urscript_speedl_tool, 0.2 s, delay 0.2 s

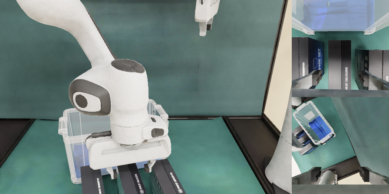R 188 153 834, 1 100 0, 37 -1 93, 78. L -38 453 527, 0 100 0, 97 0 26, 74. Camera 563, 0 42 91, 100 0 0

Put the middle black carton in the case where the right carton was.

speedl(in_tool([0.000, 0.000, 0.000, 0.00, 0.00, 0.00]), a=5) # right
rq_move(0) # right
speedl(in_tool([0.005, 0.000, 0.048, 0.00, 0.00, 0.00]), a=5) # left
rq_move(14) # left
